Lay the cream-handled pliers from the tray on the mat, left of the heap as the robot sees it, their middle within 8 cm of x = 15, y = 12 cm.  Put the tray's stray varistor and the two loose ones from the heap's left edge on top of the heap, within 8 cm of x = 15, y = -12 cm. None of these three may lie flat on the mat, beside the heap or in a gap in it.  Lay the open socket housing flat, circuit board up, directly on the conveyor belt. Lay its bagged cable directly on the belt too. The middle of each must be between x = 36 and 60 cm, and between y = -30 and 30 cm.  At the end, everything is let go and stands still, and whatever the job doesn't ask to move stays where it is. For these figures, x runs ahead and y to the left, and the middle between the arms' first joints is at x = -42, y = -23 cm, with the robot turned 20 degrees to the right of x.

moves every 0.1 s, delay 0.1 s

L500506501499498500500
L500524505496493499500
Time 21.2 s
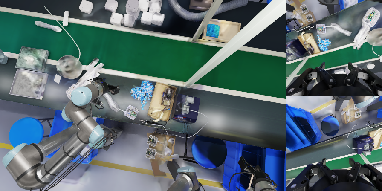C580 R645731197523588542413499550088 L453732309523588541413500549087

L499551509491484498500
L495582512485474498500
L488612512480464497500
L478637507476456497500
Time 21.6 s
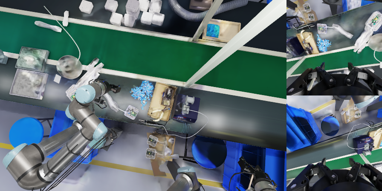C580 R645731197523588542413499550088 L452742311519590538408504539087

L480612503480464498500
L471623494479459498500
L462629483478455499500
L467603484483464500500
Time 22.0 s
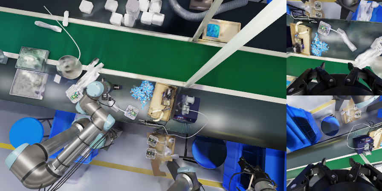C580 R645731197523588542413499550088 L447772312511596526401510505087

L459609474482460500500
L455607465482459501500
L452605458482458502500
L454594456483461502500
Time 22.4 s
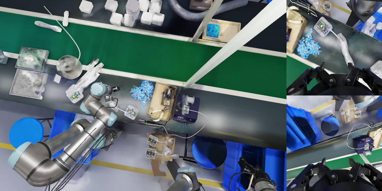C580 R645731197523588542413499550088 L438799307504599513405508470087

L463572462487469502500
L475547473491479502500
L485527483495488501500
L492514490497493501500
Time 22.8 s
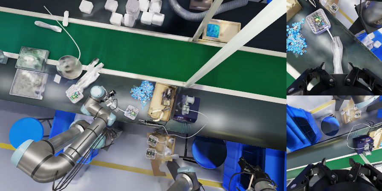C580 R645731197523588542413499550088 L429817299501600502416502446087

L496507495499497500500
L498504497
L499502499
hold
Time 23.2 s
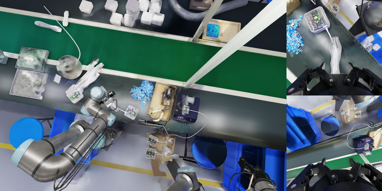C580 R645731197523588542413499550088 L427820296500600500419500442087

hold
hold
hold
L500506500500500500480
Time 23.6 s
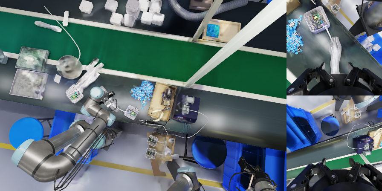C580 R645731197523588542413499550088 L427820296500600500419500441087

L500512501500500500480
L500517501500501500480
L501521501
L501522501500501500489
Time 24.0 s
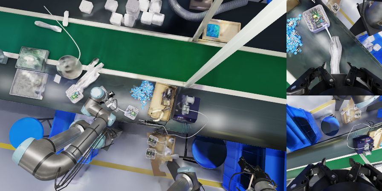C580 R645731197523588542413499550088 L427823296500600500419500442073

L501523501
L501524501
L500519501
L500519501
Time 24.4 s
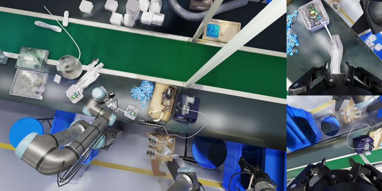C580 R645731197523588542413499550088 L427828297500600500419500442067

L500519501500501500500
L500518501
L500513501500501500460
L500509500500501500460
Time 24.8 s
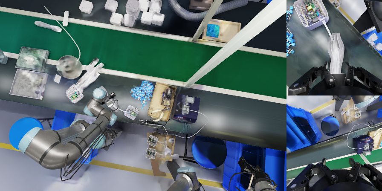C580 R645731197523588542413499550088 L427833297500600500418500442068

L500505500500501500460
L500502500
L500501500500500500460
L500500500500500500460
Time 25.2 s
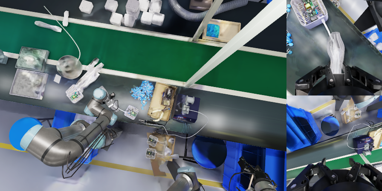C580 R645731197523588542413499550088 L427834297500600500418500443044

L500500500500500501461
L500500500500500501461
L500500500500500501461
hold
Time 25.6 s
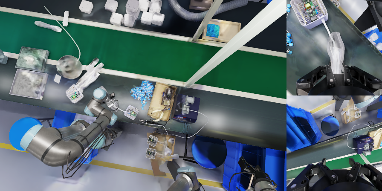C580 R645731197523588542413499550088 L427834297500600500418500443038

hold
hold
hold
L500494500
L500488500
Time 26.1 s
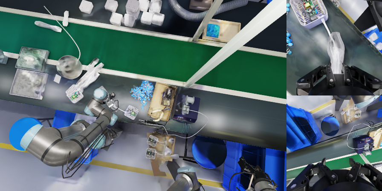C580 R645731197523588542413499550088 L427834297499600500418500443038

L500486500
L501481502
L501479502
L501477502
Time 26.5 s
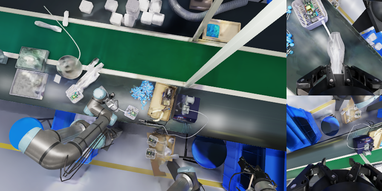C580 R645731197523588542413499550088 L427832297499600500418499443038

L501478502
L501477501
L501477501
L501482501
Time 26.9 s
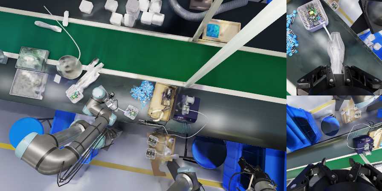C580 R645731197523588542413499550088 L427827297499600500418499443038

L501487501
L501492501
L501495502
L501498502
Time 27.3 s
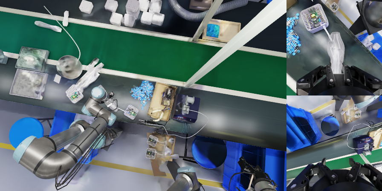C580 R645731197523588542413499550088 L427823297499600500418499443038

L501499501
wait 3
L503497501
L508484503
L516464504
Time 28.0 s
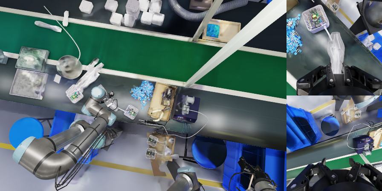C580 R645731197523588542413499550088 L428822297500600500418500443038

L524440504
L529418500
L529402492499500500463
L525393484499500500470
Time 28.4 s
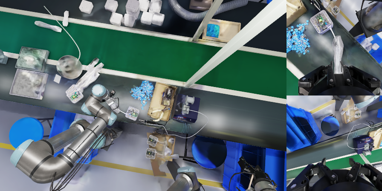C580 R645731197523588542413499550088 L433810298500600500418500443027

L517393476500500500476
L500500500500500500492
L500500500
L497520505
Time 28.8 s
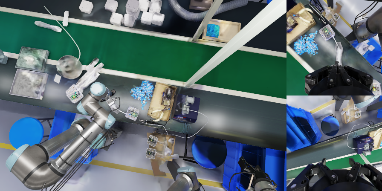C580 R645731197523588542413499550088 L438789295500600500418500443000

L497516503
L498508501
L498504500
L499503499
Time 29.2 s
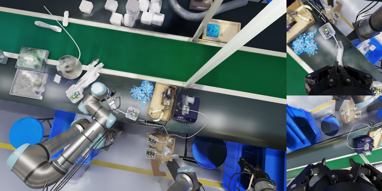C580 R645731197523588542413499550088 L437793297500600500418500443000

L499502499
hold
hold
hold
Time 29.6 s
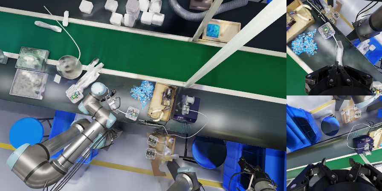C580 R645731197523588542413499550088 L437794297500600500418500443000

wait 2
L499505499500500500540
L497511498500500500540
L496516497500500500540
L496516498500500500540
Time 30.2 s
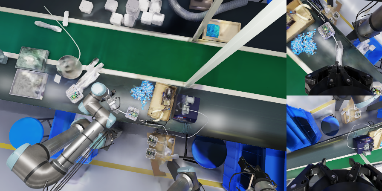C580 R645731197523588542413499550088 L437795296500600500418500443004

L495518498500500500540
L495520497500500500540
L494521497500500500529
L494523497500500500528
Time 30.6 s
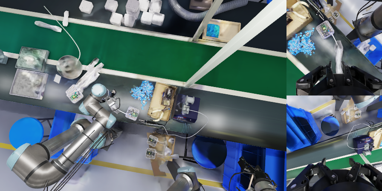C580 R645731197523588542413499550088 L436799296500600500418500443040

L494523497500500500523
L494524497500500500511
L494523497
L494522497
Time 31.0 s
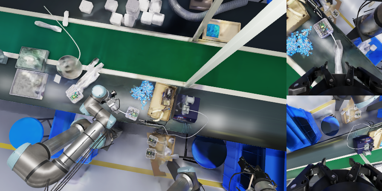C580 R645731197523588542413499550088 L435804295500600500418500443067

L494521497
L494520497
L495518497
L495517497
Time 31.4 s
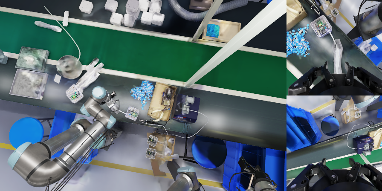C580 R645731197523588542413499550088 L433810294499600500418499443067

L496515498
L496514498
L497513498
L497512499
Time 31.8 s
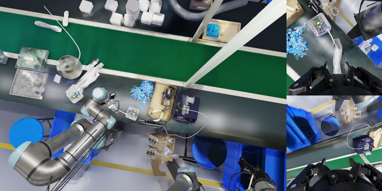C580 R645731197523588542413499550088 L432814293499600500418499443067

L497510499
L497509499
L498507499
L498507499
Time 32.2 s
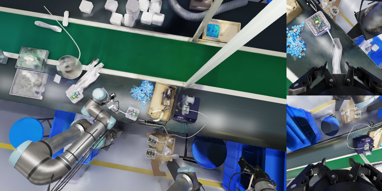C580 R645731197523588542413499550088 L431816293499600500418499443067

L498506499
L498506500
L498505500
L499505500
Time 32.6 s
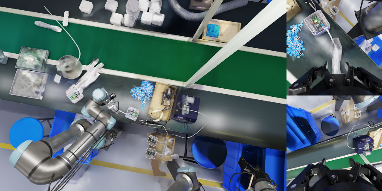C580 R645731197523588542413499550088 L431818293499600500418499443067

L499505500
L499504500
L499504500
L499504499
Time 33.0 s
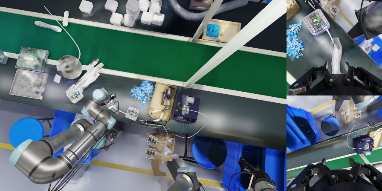C580 R645731197523588542413499550088 L431819292499600500418499443067

L499504499
L499504499
L499504500
L499504500
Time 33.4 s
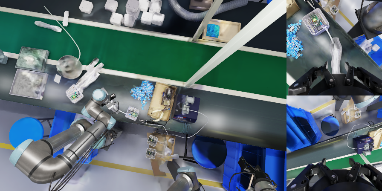C580 R645731197523588542413499550088 L430820292499600500418499443067

L499504500
L498504500
L499503500
L499502500
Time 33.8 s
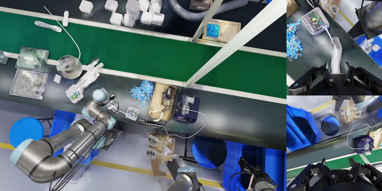C580 R645731197523588542413499550088 L430821292499600500418499443067

hold
hold
hold
L500506500
L500512500
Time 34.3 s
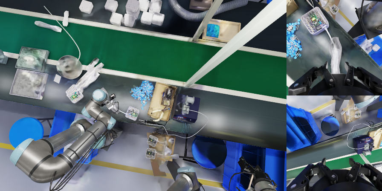C580 R645731197523588542413499550088 L430822292499600500418500443067

L500515500
L500519499
L500521499500501499500
L500523499
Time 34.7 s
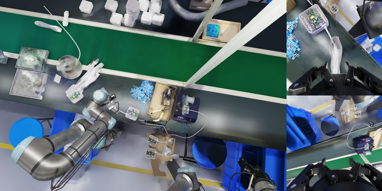C580 R645731197523588542413499550088 L430824292500600500418500443067

L501522499
L501522499
L501522499500501500500
L501518499
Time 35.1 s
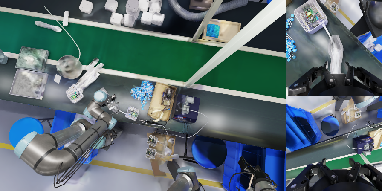C580 R645731197523588542413499550088 L430830292500600500417500444067

L501513499500501500460
L501507499500501500460
L500504500500501500460
hold
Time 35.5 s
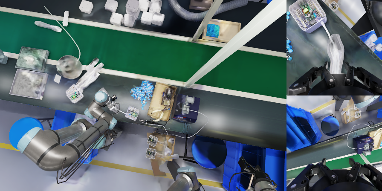C580 R645731197523588542413499550088 L430834292500600500417500444063

L500501500500500500460
L500500500500500500460
L500500500500500500460
L500499500500500500460
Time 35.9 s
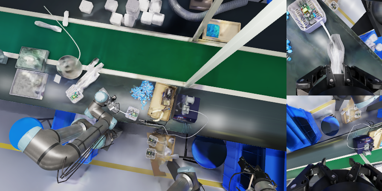C580 R645731197523588542413499550088 L430834292500600500417500444040

L500499500500500500460
hold
hold
hold
hold
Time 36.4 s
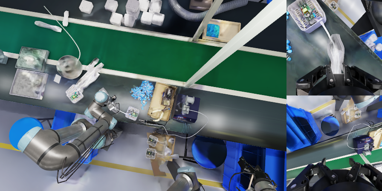C580 R645731197523588542413499550088 L430834292500600500417500444040

L501494501
L501488501
L501486501
L501483501
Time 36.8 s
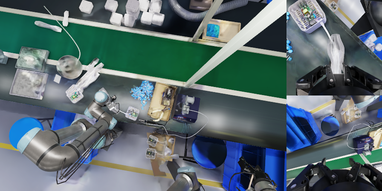C580 R645731197523588542413499550088 L430833291500600500417500444040

L501481501
L501478500
L500479500
L500478500
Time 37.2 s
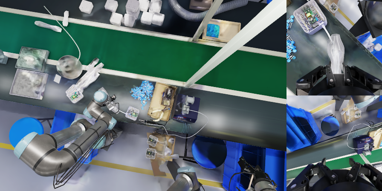C580 R645731197523588542413499550088 L430829292500600500417500444040

L500478500
L500484501
L501489501
L501494501
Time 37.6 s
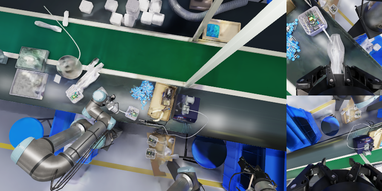C580 R645731197523588542413499550088 L430824291500600500417500444040

L501497501
L500498500
hold
hold
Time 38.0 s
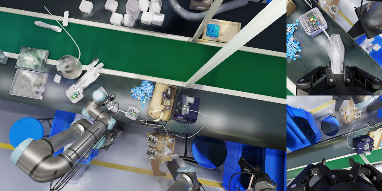C580 R645731197523588542413499550088 L430823292500600500417500444040

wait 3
L503496501
L509483503
L518463505
L526440504
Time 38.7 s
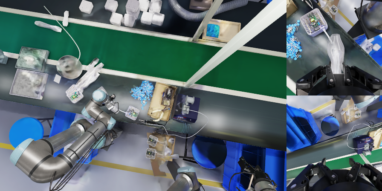C580 R645731197523588542413499550088 L430822292500600500417500444040

L530419500
L529402492
L524393483
L516394476
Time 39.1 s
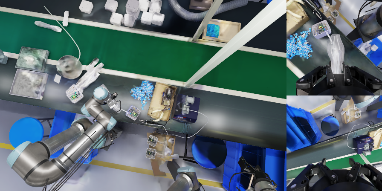C580 R645731197523588542413499550088 L438804292500600500417500444040

L508405473
L502426476
L500451482
L499471489
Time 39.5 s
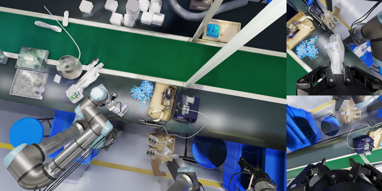C580 R645731197523588542413499550088 L441781287500600500417500444040

L499485494
L500493497
L500497499
hold
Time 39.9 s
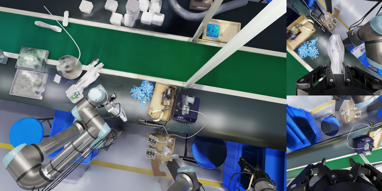C580 R645731197523588542413499550088 L440775285500600500417500444040

hold
hold
hold
hold
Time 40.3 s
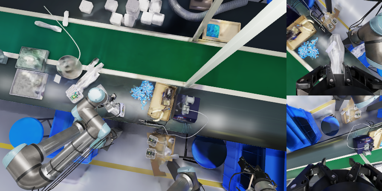C580 R645731197523588542413499550088 L440775285500600500417500444040

hold
L502498503
L507492510500499500490
L515482522500498500490
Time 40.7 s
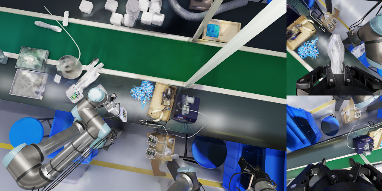C580 R645731197523588542413499550088 L441775285500600500417500444040

L525471538500497500490
L536462556500495500490
L546457575500494500490
L554457594500493500490
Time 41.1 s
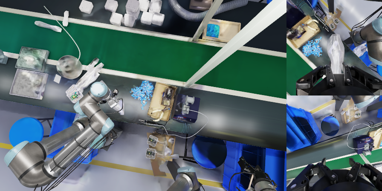C580 R645731197523588542413499550088 L446769293500600500418500442040

L559461612500493500490
L546473591500494500490
L546481602500494500490
L546491614500493500490
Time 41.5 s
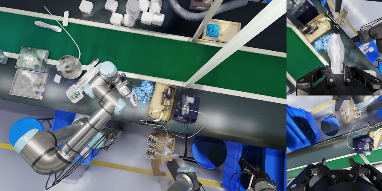C580 R645731197523588542413499550088 L458760313500600500421500438040

L547501631500492500490
L536505607500494500490
L533516614500494500490
L527527618500494500490
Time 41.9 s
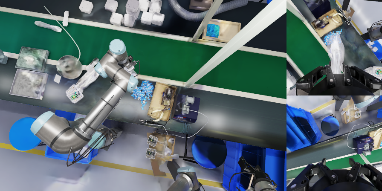C580 R645731197523588542413499550088 L470758343500600500425500434040

L524538626500493500490
L516533599500494500490
L511540597500494500490
L506544590500495500490
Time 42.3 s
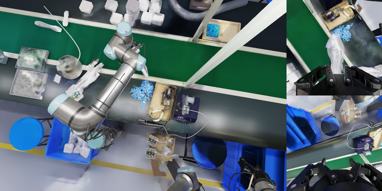C580 R645731197523588542413499550088 L476763368500600500428500430040

L503546585500495500490
L500544575500496500490
L499536557500497500490
L498525537
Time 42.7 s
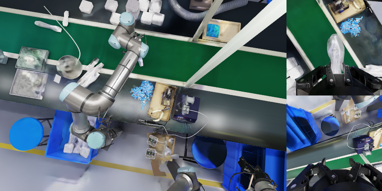C580 R645731197523588542413499550088 L477775391500600500432500427040

L498515522
L498508511
L499504506
L499502503
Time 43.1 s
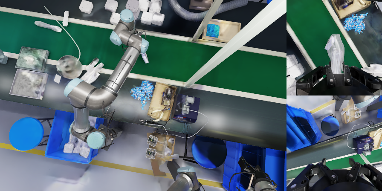C580 R645731197523588542413499550088 L477779397500600500433500426040

L499501502
hold
hold
hold
